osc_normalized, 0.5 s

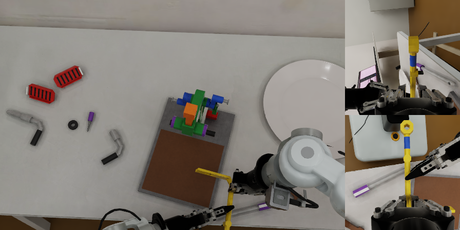R 384 -128 77, 3 31 -95, 8 95 31, 12. L 338 -118 77, 43 -86 -28, 2 32 -95, 28. Camera 113 -1 1092, 42 3 -91, 8 -100 0

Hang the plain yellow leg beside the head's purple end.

[0.000, 0.000, 0.000, 0.000, 0.000, 0.000, 1.00, 0.011, -0.025, -0.009, -0.005, -0.002, -0.008, 1.00]
